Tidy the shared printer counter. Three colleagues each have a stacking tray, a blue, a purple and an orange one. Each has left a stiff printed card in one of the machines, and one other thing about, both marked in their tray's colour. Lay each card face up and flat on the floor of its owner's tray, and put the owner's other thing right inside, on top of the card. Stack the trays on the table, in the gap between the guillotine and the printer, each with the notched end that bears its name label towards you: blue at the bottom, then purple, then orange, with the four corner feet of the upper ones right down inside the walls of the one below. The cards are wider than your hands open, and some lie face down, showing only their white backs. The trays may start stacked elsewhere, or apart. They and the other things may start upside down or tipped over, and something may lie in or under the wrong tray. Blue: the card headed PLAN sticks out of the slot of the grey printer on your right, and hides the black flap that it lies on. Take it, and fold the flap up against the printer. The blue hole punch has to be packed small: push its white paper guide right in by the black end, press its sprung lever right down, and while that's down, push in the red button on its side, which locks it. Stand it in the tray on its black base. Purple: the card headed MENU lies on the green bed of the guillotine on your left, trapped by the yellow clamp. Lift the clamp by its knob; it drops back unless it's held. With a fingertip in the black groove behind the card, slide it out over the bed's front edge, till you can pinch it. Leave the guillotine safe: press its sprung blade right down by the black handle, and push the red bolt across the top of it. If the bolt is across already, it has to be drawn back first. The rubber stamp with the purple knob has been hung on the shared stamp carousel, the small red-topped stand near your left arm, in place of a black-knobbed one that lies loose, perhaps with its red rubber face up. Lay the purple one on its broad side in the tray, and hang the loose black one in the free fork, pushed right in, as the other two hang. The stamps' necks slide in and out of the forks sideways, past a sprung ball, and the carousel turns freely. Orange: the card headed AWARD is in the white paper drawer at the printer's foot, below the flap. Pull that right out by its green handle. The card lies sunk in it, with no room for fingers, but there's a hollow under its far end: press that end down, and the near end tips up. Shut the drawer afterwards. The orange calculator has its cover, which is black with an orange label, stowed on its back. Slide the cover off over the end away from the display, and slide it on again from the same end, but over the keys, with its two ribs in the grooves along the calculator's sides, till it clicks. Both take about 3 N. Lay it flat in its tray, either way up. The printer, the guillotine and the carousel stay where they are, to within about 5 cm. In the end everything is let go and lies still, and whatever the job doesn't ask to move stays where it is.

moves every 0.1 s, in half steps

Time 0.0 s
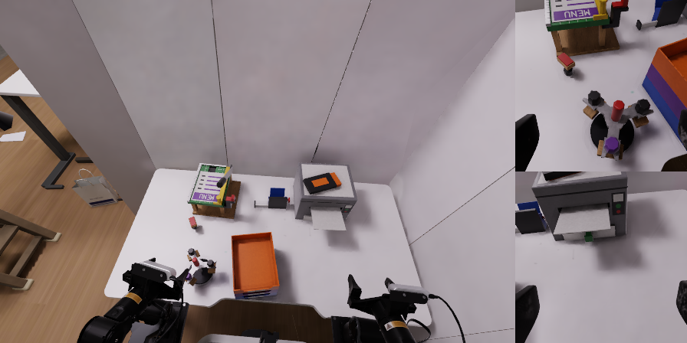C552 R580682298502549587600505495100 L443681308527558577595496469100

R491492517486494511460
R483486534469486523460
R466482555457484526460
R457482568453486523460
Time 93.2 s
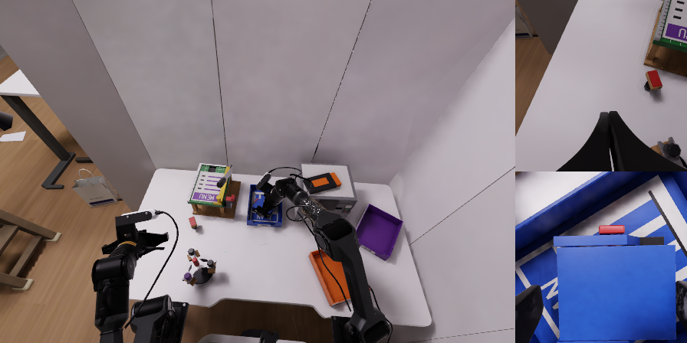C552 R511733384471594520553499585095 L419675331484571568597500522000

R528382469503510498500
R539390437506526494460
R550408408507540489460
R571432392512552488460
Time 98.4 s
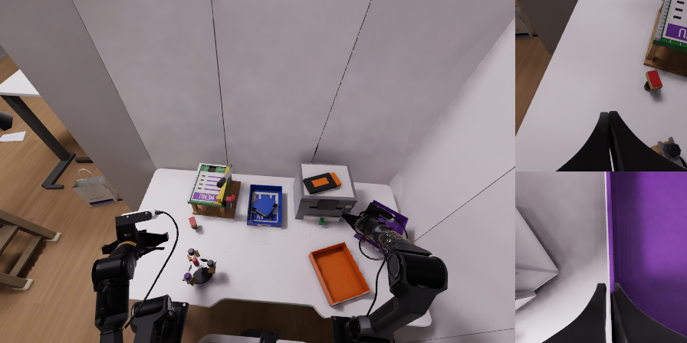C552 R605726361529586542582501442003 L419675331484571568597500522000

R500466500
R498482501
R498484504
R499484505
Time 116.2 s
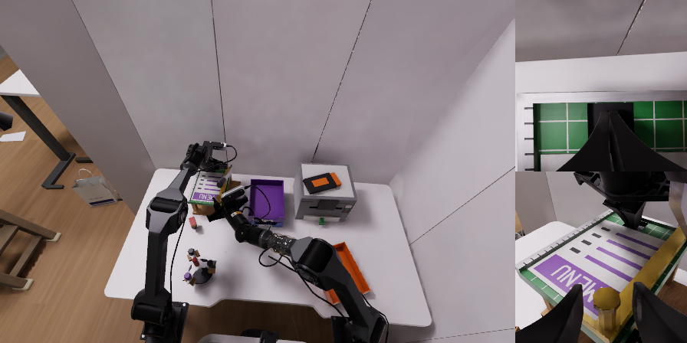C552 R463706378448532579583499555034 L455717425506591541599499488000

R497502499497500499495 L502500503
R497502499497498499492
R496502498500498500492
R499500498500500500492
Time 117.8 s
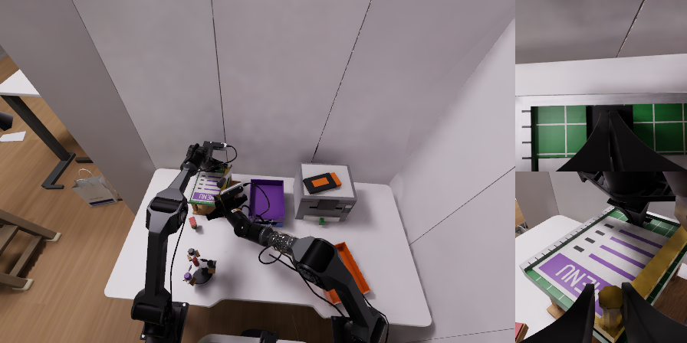C552 R462705378448537577583501556019 L455717425506591542599499488000

R503460512510502501500
R503460512510502501500
R504460511511502503500
R504464511509502504500
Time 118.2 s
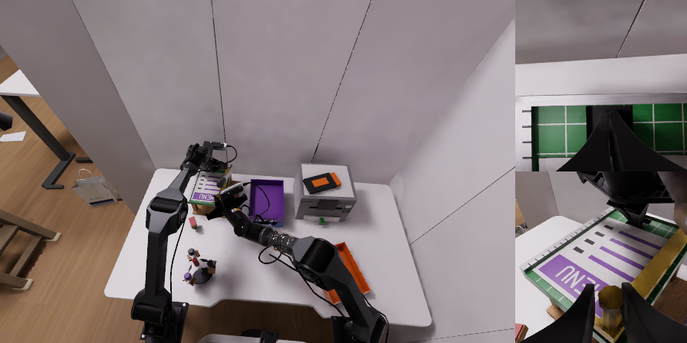C552 R462705378448537577583500556019 L455717425506591542599499488000

R504468511508502502500
R503472510508502502500
R502480508505502501500
R503488505
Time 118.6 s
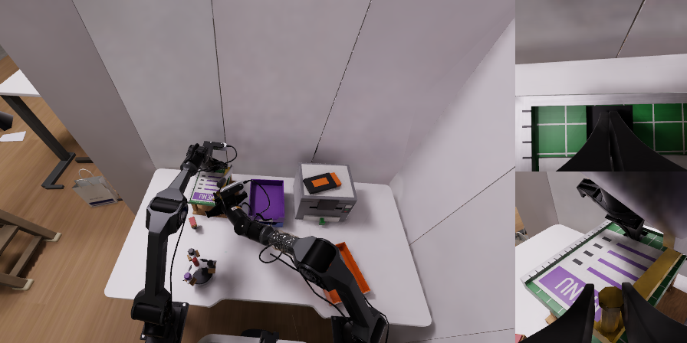C552 R462701379448534578583499556019 L455717425506591542599499488000

R502496503
hold
R502504499
R502506499
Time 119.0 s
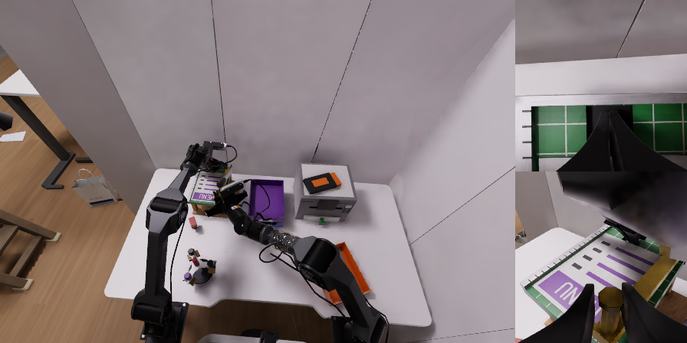C552 R462700380448533579583499555019 L455717425506591542599499488000

R502506499
R502506499
R502506499
R502506499
R502506499
R502506499
R502506499 L499500487
R502506499 L498502473
R502504499 L497502464
R502504499 L496500463
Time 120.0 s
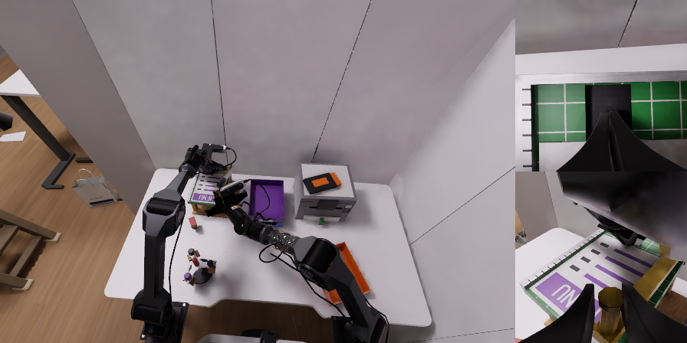C552 R462700380448533579583499555019 L455717421506590542599499487000

R502504499 L495504461
R502504499 L494508459
R500504500 L493510457
R500504500 L494512455
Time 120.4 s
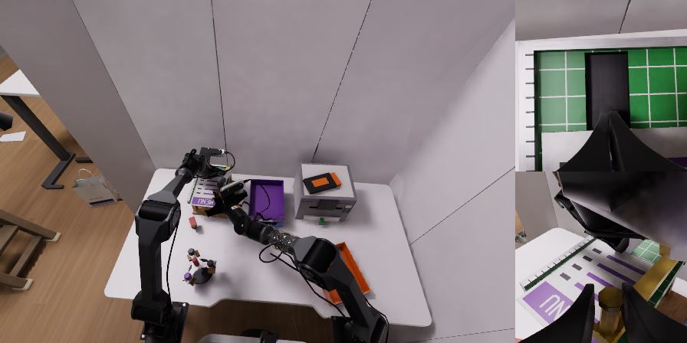C552 R462700380448533579583499555019 L454716415506590544599499487000

R500504500 L494514455
L495514456
L496516470
L498516480494500501500
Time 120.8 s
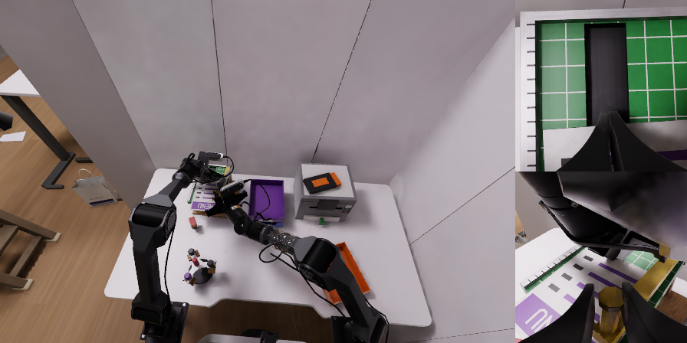C552 R462700380448533579583499555019 L453715409506589545599499487000

L498516489493498500500
L498518489493498500500
L498518489493500500500
L497518490494500501500
L499494494494500501500
L497470499494498501500
L499456503
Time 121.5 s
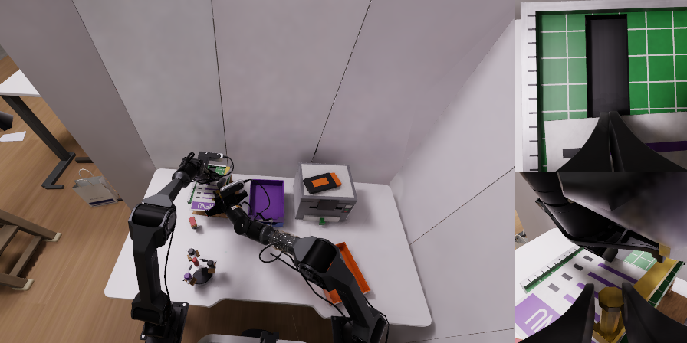C552 R462700380448533579583499555019 L453714408506591541599500487000

L501446513
L504460514
L502474511
L502486508
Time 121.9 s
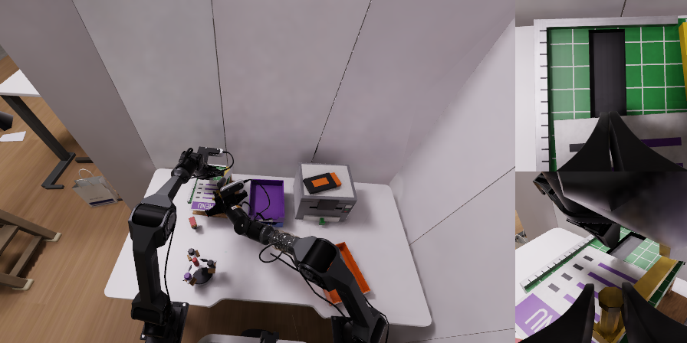C552 R462700380448533579583499556019 L453709409505591541599500488000

L501488506
L502488508
L502488508
L501490506
